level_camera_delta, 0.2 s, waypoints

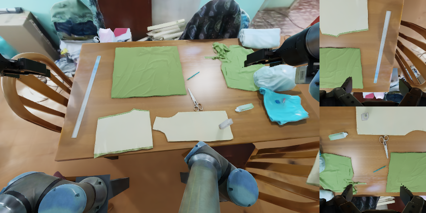R 345 327 330, -3 88 48, -100 0 -6, 87. L -379 337 272, -2 89 46, -100 2 -7, 88. Camera 757, 3 90 44, 100 -3 0

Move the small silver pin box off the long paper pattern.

R506518499497500499500
